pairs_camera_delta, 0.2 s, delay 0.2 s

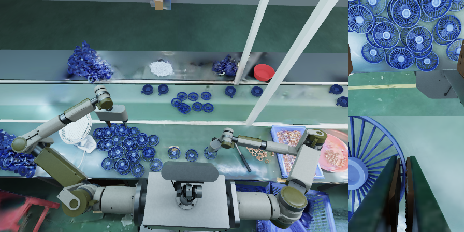R 277 226 1275, -4 48 87, 88 -39 26, 4. L -314 51 1068, 0 54 84, 100 4 -3, 84. Camera 1261, 0 -54 -84

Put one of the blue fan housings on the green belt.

R: position x=+3 y=-13 z=+1 rotation rx=-0.1 ry=+0.6 rz=+0.8 grip=-4 | L: position x=+0 y=+0 z=+0 rotation rx=+0.0 ry=+0.0 rz=+0.1
